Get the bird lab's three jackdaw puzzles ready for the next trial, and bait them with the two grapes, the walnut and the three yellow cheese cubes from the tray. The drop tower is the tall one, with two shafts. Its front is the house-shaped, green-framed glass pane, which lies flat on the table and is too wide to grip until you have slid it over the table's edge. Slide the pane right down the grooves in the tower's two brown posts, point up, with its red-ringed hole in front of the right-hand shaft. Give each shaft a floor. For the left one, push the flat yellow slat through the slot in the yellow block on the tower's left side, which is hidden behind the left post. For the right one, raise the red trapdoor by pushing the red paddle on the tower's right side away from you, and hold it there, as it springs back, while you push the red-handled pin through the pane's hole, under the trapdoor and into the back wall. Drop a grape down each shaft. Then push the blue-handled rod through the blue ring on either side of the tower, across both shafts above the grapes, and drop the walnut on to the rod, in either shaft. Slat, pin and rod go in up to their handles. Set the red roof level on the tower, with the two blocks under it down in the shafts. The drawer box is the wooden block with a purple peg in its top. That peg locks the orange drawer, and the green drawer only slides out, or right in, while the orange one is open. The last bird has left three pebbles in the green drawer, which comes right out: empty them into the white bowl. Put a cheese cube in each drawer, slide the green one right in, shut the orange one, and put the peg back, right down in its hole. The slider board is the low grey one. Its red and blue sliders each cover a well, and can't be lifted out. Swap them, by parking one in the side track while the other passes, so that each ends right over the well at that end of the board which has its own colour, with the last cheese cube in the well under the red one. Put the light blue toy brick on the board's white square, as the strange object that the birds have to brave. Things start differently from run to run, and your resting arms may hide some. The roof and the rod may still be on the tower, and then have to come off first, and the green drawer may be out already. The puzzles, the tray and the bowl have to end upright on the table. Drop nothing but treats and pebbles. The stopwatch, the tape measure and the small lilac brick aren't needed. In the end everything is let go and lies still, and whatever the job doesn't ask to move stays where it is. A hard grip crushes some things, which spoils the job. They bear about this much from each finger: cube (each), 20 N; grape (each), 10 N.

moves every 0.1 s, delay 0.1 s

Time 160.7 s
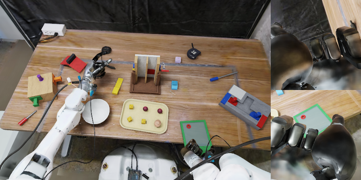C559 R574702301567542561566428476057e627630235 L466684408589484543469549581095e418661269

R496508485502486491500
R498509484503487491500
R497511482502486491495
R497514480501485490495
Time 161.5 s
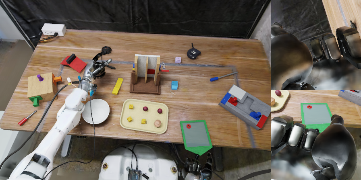C559 R572707294548520585552415491052e627630231 L466684408589484543469549581095e418661269

R501514492498492492500
R501515494499493491500
R500517494499493491500
R500516495499493490500e491515550
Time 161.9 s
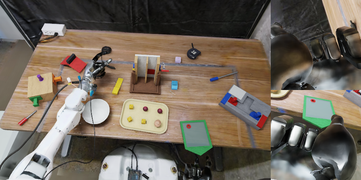C559 R572714290540517590542409498052e625633235 L466684408589484543469549581095e418661269

R500514502500495491500e489516544
R499510512502497493500
R501509512502498496500
R501508507501499497500
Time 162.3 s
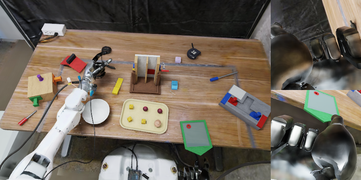C559 R572718290538514592535406500052e623638246 L466684408589484543469549581095e418661269

R502508504
R501507505500500498500
R501507505500500497500
R501507505
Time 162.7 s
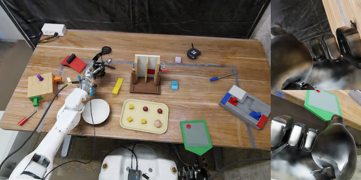C559 R572721291538513592532405501052e621640248 L466684408589484543469549581095e418661269

R501504505
R502501502
hold
hold
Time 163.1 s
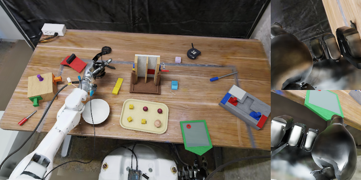C559 R573722292538513592531405501052e620641250 L466684408589484543469549581095e418661269

hold
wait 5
R501500506501500502500
R502500512502500505500
R503499514502499505500
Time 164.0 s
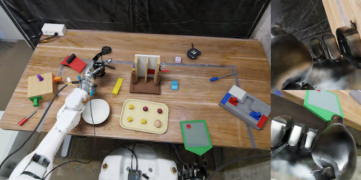C559 R573723295538512592534406499052e621639251 L466684408589484543469549581095e418661269

R503500512501499503500
R502500507
R501499507
R501499508
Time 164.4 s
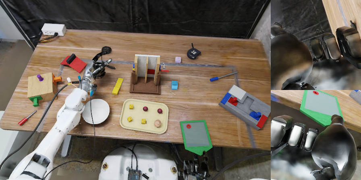C559 R574723298537512592536407498052e623635252 L466684408589484543469549581095e418661269

R500499509
R500499508
R500499508
R501499509
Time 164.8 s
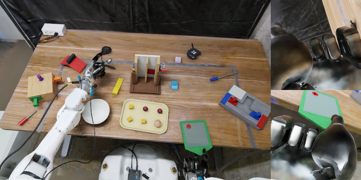C559 R575723301536513592536407498052e624635254 L466684408589484543469549581095e418661269

R501499507
R501499504501500500460
R501500501500500500460
R501500500500500500479
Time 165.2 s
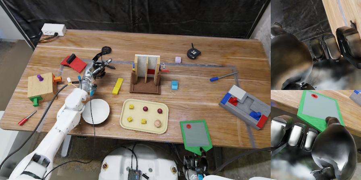C559 R575722303536512592536407498016e624634254 L466684408589484543469549581095e418661269

R500500500500500500492
hold
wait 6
R495495501500505506498
R490491503501511512498
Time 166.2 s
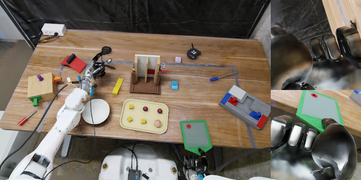C559 R575722303537513592538407497005e624634254 L466684408589484543469549581095e418661269

R487487505502513515498
R487487505502512515498
R488485506502512514498
R488484507502513514499
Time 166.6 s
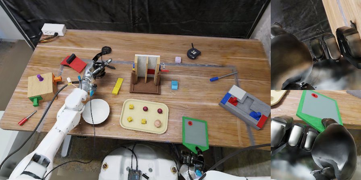C559 R570718304550520585554417488005e625633254 L466684408589484543469549581095e418661269

R488482512502513515499
R489481514502513515499
R491480515502513514499
R492479517501513514499
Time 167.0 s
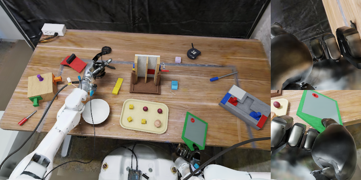C559 R565713307559531574567429476005e625631255 L466684408589484543469549581095e418661269

R494480518501512514499
R495479520501512514499e505489499
R496481518500513514499
R497481518501513514499
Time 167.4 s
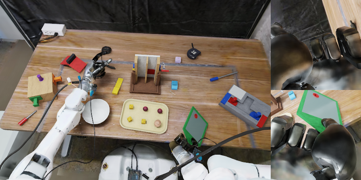C559 R562706312565546561575446462004e628626255 L466684408589484543469549581095e418661269

R499482518501512514499
R500481518500512514499
R501481518500513514499
R501481518501512514499
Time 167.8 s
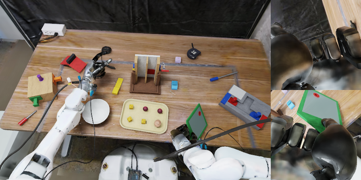C559 R562701316564559549577459451004e630620254 L466684408589484543469549581095e418661269

R503481517501512514499
R504482516501512514499
R502483516501513512499
R503488511501507508499
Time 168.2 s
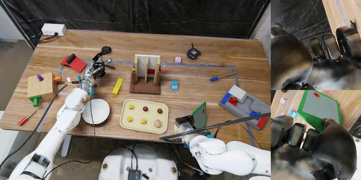C559 R562695322558573536572475435004e632612252 L466684408589484543469549581095e418661269

R501488511501507508499
R503492506500504508499e501500469
R506489509501505511499e501496459
R509487508500509515499e502496453
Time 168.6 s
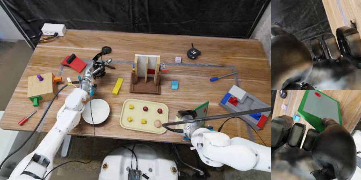C559 R561693325554577533570481431004e632612251 L466684408589484543469549581095e418661269

R510481511500513519499e500513441
R512476514500517523500e497527433
R518473516500521526500e494534429
R527473518499524526500e491534430
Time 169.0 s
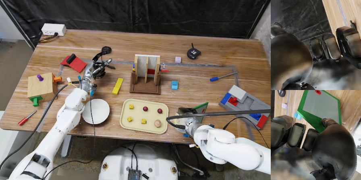C559 R558691326544585530568491427004e631617241 L466684408589484543469549581095e418661269

R534475518499525524500e490529438
R532480516500522520500e490522453
R521485513501516515500
R510489509501512514500
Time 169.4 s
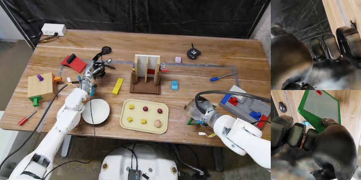C559 R565683331523595520545508411003e627627222 L466684408589484543469549581095e418661269

R509490510501512515500
R510491509500513515500
R511491509501513514500
R510492509501512514500
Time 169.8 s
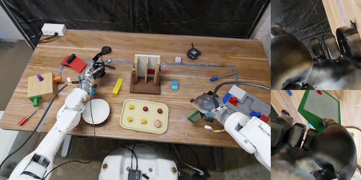C559 R568679334505598519527517405003e622633215 L466684408589484543469549581095e418661269

R510494508501512515500
R511495509501513515500
R511496508500513515500
R510497508501512514500
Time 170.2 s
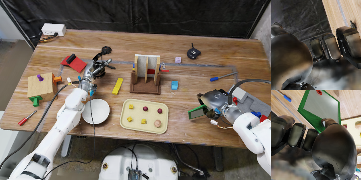C559 R571677337487597521506522403003e617639209 L466684408589484543469549581095e418661269

R511496509502512514500
R511498508501512515500
R510499507501512513500
R509499507501510511500
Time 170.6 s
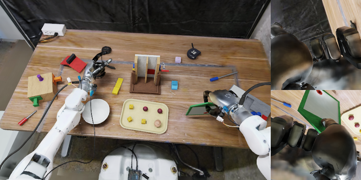C559 R575676339471592527485523404003e610644205 L466684408589484543469549581095e418661269

R505500505501508510500
R507501505501508509500
R506501505501508509500
R506501506501508509500
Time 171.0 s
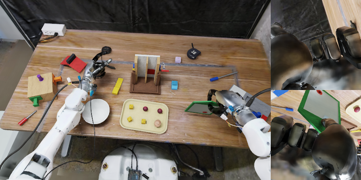C559 R578677341462587532470521407003e605647203 L466684408589484543469549581095e418661269

R504500504501505506500
R502500502
hold
hold
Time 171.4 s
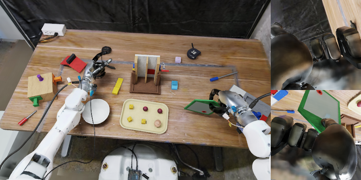C559 R580677342458584535463520409003e603650203 L466684408589484543469549581095e418661269

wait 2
R485482509499499499500
R470465516498498498500
R458450522500496498500
R457450522500496498500
R458450523500497498500
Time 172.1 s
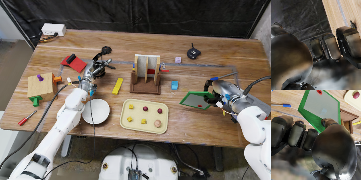C559 R570666348460586531464516408003e607652218 L466684408589484543469549581095e418661269

R457450523501496499500
R458457521501496499500
R462464519500496498500
R464473518500496498500e506475567
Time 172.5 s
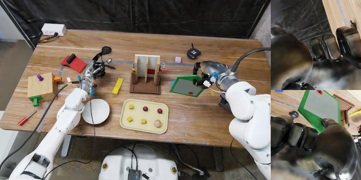C559 R556650356460588528467514407003e613649247 L466684408589484543469549581095e418661269

R467478519500497498500e503472561
R467487517499498498500
R465491517499497498500
R464498517498497498500e487481546
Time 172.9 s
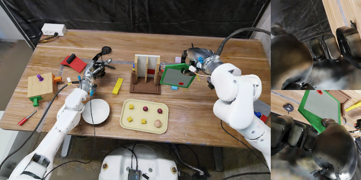C559 R543643364461589525470514406003e613641270 L466684408589484543469549581095e418661269

R465501518498497498500e486480542
R467505518499497497500
R468509516499498498500
R468514515498498498500
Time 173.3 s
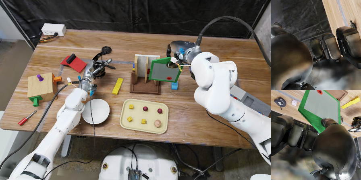C559 R529644372463590522474512404003e606637286 L466684408589484543469549581095e418661269

R469515515497498498500e480492524
R470514516498498498500e481490523
R472511517499499498500
R482508510
